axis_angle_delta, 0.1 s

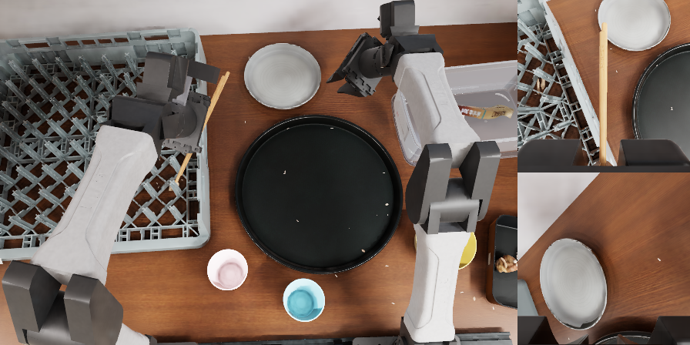R 543 -150 105, 46 34 -82, -42 -74 -53, 30. L 380 143 178, 45 -20 -87, -37 -93 2, 5. Camera 37 17 902, 36 1 -93, -3 -100 -2

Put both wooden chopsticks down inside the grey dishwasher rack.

right position: -0.4 -0.7 -0.5; rotation: -0.72 0.50 -0.49 2.0; gripper: 3.0
left position: -1.3 5.0 0.1; rotation: 0.07 -0.05 1.00 8.9; gripper: 0.0
